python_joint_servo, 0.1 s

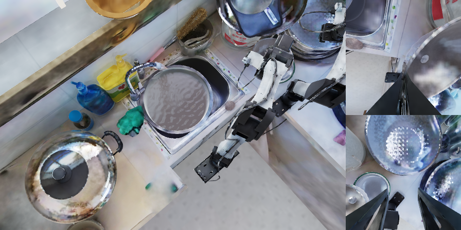R joints -63 61 78 -83 0 -17, 93 -412 260, 17 -35 -92, -73 -67 12, 59. L joints -67 105 98 -67 1 -85, 159 -145 176, 10 -26 -96, 30 -91 28, 3. Camera 47 451 1167, 21 -17 -96, -63 -77 0
right.servo_j([-1.093, 1.064, 1.353, -1.457, 0.007, -0.293])
right.gripper.move(0.059)
left.servo_j([-1.167, 1.839, 1.718, -1.171, 0.013, -1.486])
left.gripper.move(0.003)

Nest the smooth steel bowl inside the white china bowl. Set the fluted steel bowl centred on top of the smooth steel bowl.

right.servo_j([-1.101, 1.055, 1.373, -1.451, -0.001, -0.298])
right.gripper.move(0.060)
left.servo_j([-1.204, 2.024, 1.980, -1.226, 0.090, -1.435])
left.gripper.move(0.000)
